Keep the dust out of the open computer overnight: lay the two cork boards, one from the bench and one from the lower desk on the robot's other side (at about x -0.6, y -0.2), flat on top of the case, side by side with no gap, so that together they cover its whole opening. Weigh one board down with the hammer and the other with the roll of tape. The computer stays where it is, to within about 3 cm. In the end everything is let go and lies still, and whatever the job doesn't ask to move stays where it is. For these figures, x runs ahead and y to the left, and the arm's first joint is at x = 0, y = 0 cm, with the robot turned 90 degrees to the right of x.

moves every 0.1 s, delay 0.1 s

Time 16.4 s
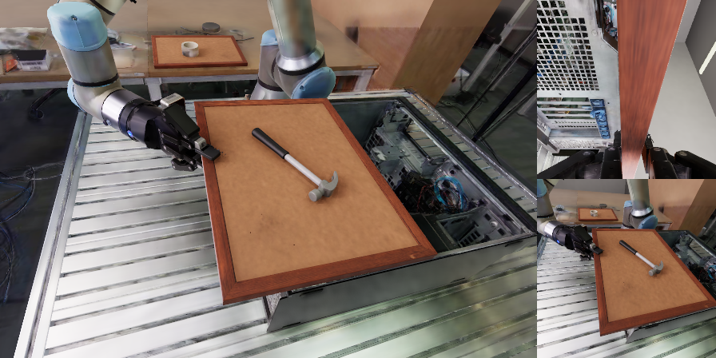C546 R489580333585500447500400500038

R499501501
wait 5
R489500502
R478500505
R459500509
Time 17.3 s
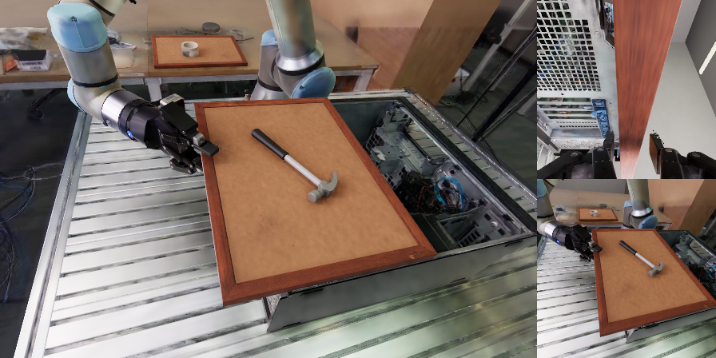C546 R488580334585500447500400500039

R444500513
R431498525502498503505
R423497536504496507505
R419494552507493512514
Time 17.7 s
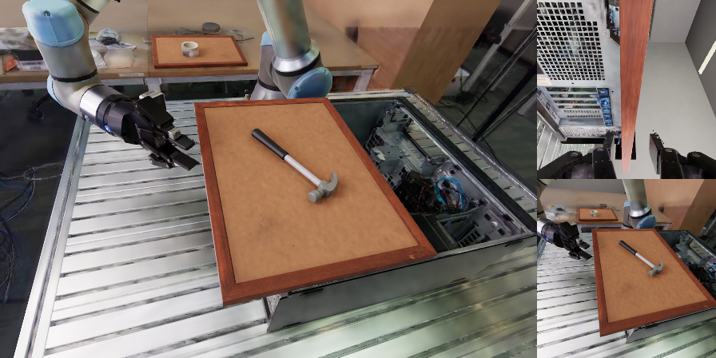C546 R474580338585501447501400499039

R417492565510490517514
R415491574511488520520
R415491580512487523518
R415490583511487524521
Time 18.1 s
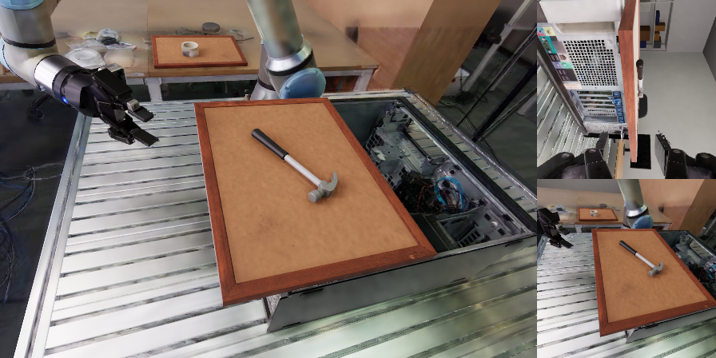C546 R456578351588514454512401494052

R416489585511486525518
R419489589510486526518
R422490592510486526516
R427491596509486526515
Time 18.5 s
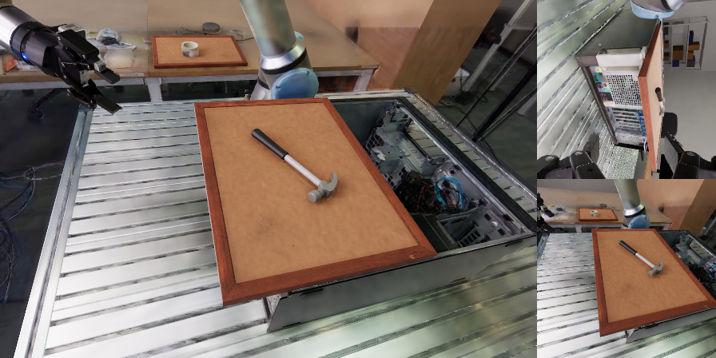C546 R434576373587538468536407487071

R431491600508486527512
R438492604507486527511
R444493607507486527508
R451494610506486526506
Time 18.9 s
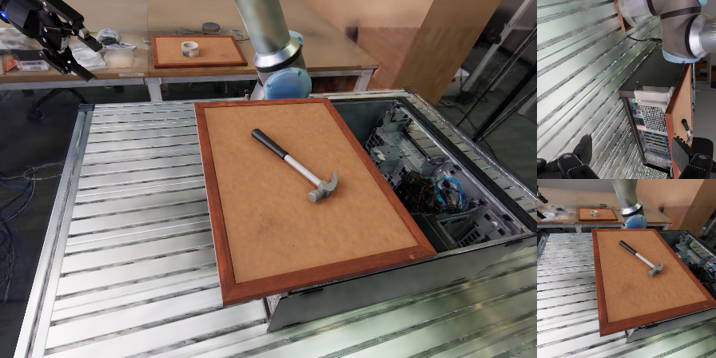C546 R418575397579558481556418487084

R457494612505486525500
R464495614504487525500
R469496616503487524500
R473497617502487524500
